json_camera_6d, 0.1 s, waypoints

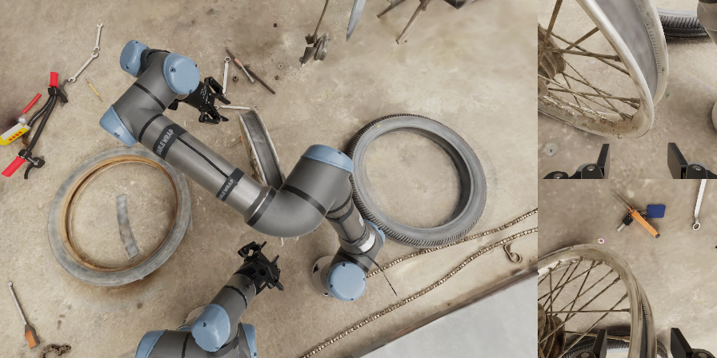R -141 -223 817, 53 16 83, 10 -99 13, 57. L 2 225 774, 40 -27 88, 67 73 -9, 54. Camera 1051, 0 -29 -96
{"right": {"position": [-0.141, -0.223, 0.817], "rotation": [-0.843, -0.020, 0.538, 0.104, -0.987, 0.125], "gripper": 0.057}, "left": {"position": [0.002, 0.225, 0.774], "rotation": [0.620, -0.626, -0.473, 0.675, 0.733, -0.085], "gripper": 0.054}}

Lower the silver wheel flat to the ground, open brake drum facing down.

{"right": {"position": [-0.141, -0.220, 0.826], "rotation": [-0.828, 0.021, 0.561, 0.064, -0.989, 0.131], "gripper": 0.057}, "left": {"position": [0.012, 0.228, 0.777], "rotation": [0.624, -0.617, -0.480, 0.667, 0.741, -0.085], "gripper": 0.054}}
